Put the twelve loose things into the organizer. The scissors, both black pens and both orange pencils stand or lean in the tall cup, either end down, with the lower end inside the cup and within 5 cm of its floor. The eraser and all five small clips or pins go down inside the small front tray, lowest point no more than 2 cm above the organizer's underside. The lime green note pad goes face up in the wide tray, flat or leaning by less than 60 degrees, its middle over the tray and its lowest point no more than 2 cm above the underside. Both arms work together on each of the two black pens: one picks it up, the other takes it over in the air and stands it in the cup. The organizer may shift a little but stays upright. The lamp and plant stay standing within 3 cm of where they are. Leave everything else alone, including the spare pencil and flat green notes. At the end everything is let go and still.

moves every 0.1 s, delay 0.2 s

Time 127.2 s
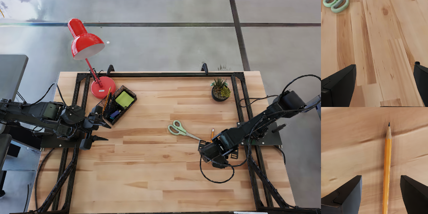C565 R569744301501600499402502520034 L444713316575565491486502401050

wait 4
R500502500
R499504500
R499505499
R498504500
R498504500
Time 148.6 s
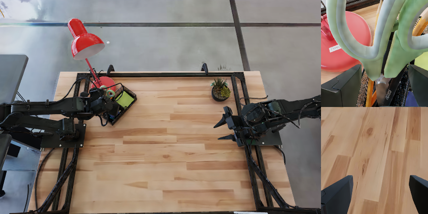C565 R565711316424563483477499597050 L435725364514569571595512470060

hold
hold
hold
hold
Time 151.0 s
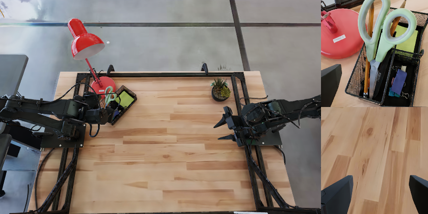C565 R565711316424563483477499597050 L433715351520572567592511461077

L513499463491536500500
L512499465493535498500
L512499466495535497500
L508499475497526496500
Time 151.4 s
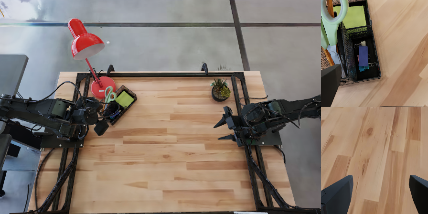C565 R565711316424563483477499597050 L438714336547580536557504418077

L505499483499517496500
L503499492499507498500
L501500498
hold
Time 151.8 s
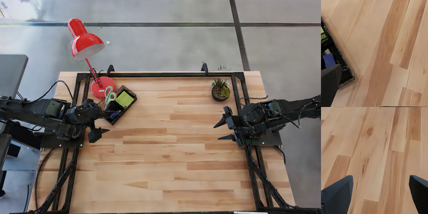C565 R565711316424563483477499597050 L440714329558579521535500406077

hold
hold
hold
hold
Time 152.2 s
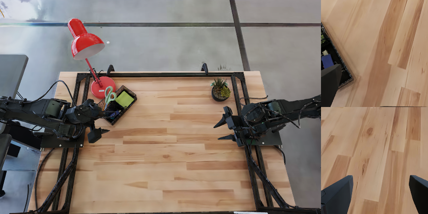C565 R565711316424563483477499597050 L440714329558579520534499406077

hold
hold
hold
hold
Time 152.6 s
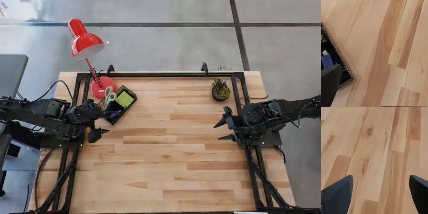C565 R565711316424563483477499597050 L440714329558579520534499406077

hold
hold
hold
hold
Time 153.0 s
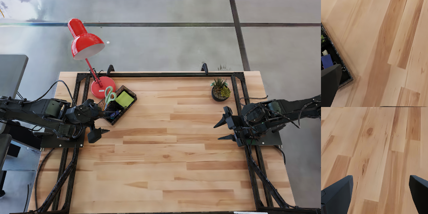C565 R565711316424563483477499597050 L440714329558579520534499406077

hold
hold
hold
hold
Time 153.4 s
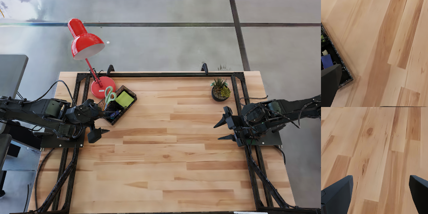C565 R565711316424563483477499597050 L440714329558579520534499406077

done
